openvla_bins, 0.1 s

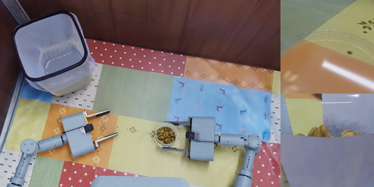R 102 160 1163, -96 -3 27, 11 -95 28, 88. L -117 118 1204, 91 -27 32, 36 89 -27, 88. Camera 1206, 0 -28 -96

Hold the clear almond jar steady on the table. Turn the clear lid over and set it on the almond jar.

127 128 128 128 128 128 238 128 128 128 128 128 128 239
